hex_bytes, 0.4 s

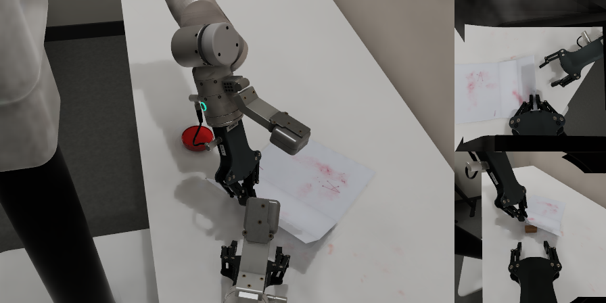R 47 666 438, 14 50 86, 99 0 -16, 62. L 35 636 519, 25 90 -36, -62 -14 -77, 9. Camera 724, 0 71 70, 100 0 0

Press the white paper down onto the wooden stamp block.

82D8056EC80080080022B800800800800800800FFF
